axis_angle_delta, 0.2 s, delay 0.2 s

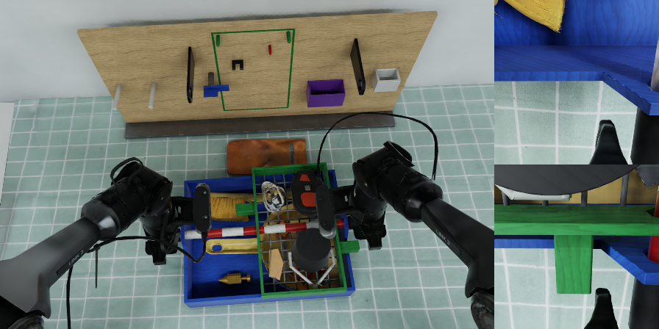R 274 -196 84, 0 -9 -100, 100 6 -1, 50. L 250 172 84, -2 6 -100, -100 -6 1, 51. Camera 12 -9 858, 45 3 -89, 0 -100 -4

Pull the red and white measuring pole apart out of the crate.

right position: -0.1 -0.1 -0.2; rotation: 0.47 -0.88 0.02 0.5
left position: -0.1 0.1 -0.2; rotation: -0.40 -0.69 0.60 0.8; gripper: 5.0
